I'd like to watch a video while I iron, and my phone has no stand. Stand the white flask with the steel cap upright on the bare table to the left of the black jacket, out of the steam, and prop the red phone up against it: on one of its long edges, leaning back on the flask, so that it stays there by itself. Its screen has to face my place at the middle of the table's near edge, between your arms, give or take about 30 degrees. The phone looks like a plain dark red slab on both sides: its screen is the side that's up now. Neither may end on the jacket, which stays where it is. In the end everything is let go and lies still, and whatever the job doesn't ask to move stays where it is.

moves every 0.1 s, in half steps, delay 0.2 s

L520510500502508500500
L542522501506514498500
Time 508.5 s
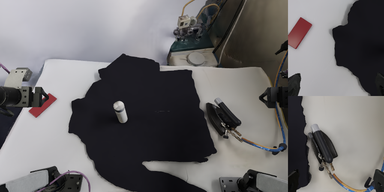C560 R624628319501588548600499499090 L402629323502589546600499498090

L578540500510528495500
L602546502518536495500
L623548508523542492500
L636550515527544488500
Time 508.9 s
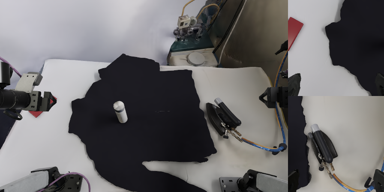C560 R624628319501588548600499499090 L412637321508589545599499484090

L640548521529544486500
L640548525531544483500
L639542527531542483500
L637538527533540481500
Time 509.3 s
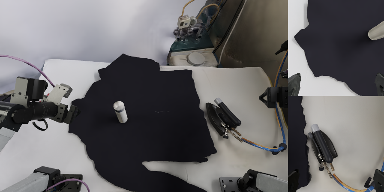C560 R624628319501588548600499499090 L434650320524586546590498457090

L627528528531536481500
L615526527527532482500
L596516526523526484500
L584510523521524484500
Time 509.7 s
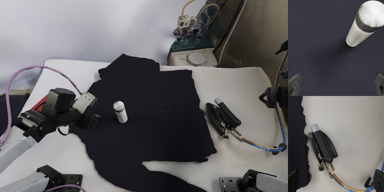C560 R624628319501588548600499499090 L453660320538580547578499438090

L568504519517520487495
L557502513515518489495
L539496509511512491500
L527494506509508493500
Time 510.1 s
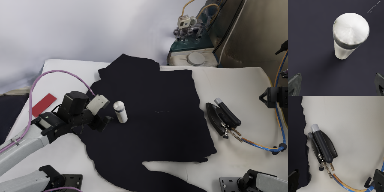C560 R624628319501588548600499499090 L463664322546575547572500431086

L516492505507506493500
L512496503504506496500
L510496501504504496500
L510496501502504496500
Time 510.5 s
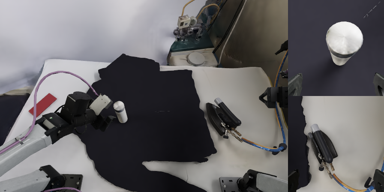C560 R624628319501588548600499499090 L465663323548573548571500429086

L508498501
L506500500
hold
hold
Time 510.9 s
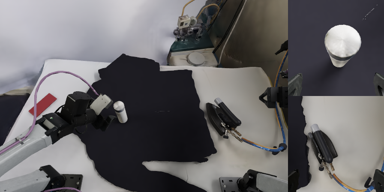C560 R624628319501588548600499499090 L466663323550572548570500428086

hold
hold
L513514507
L525528514
L540546525
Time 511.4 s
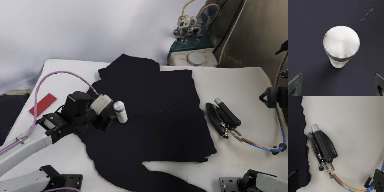C560 R624628319501588548600499499090 L467663323550572548569499428086

L545552536
L540544545504494500493
L534534547508492497493
L526516542510492495493
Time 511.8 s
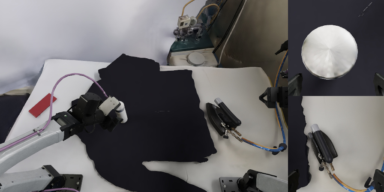C560 R624628319501588548600499499090 L474674326550575543566498425082

L521504536509492493500
L512494527508492495489
L508490521506494496490
L503488516504494498495
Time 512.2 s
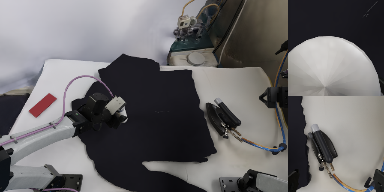C560 R624628319501588548600499499090 L477678330551573545567499426072

L501488514504494498500
L499490512502494500500
L499490512502494500500
L501490512502494498460
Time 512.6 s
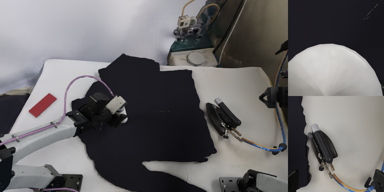C560 R624628319501588548600499499090 L478678330551573546567499426067

L501490510502496498460
L502492506502498498460
L502492506502498498460
L502492504502500498460
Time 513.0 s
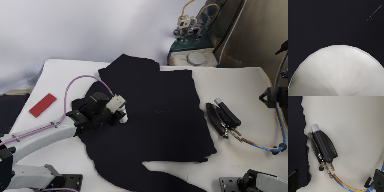C560 R624628319501588548600499499090 L477678331550573547569500428048

L502472504
L502450504
L477424518502496498490
L457398536506492496490
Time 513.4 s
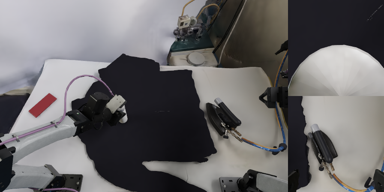C560 R624628319501588548600499499090 L477678331548575546569500428048

L421404559511488493490
L394422573515486491490
L380450574513488493490
L381468570512490495490
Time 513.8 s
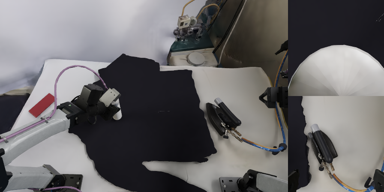C560 R624628319501588548600499499090 L465670338543576549576498435048

L391468571514494495490
L398464577515496493490
L398466583515498493490
L394466583516496495490
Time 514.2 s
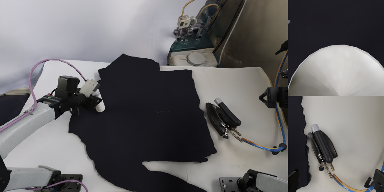C560 R624628319501588548600499499090 L441671349535577553585498447048

L394468583516496495490
L394468581516496497490
L394470581516496497490
L392470581516496497490
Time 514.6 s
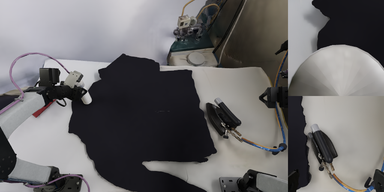C560 R624628319501588548600499499090 L420671361529577557590498457048

L392470581516496497490
L390468579516496497490
L396468575514496497490
L402468572514496497490
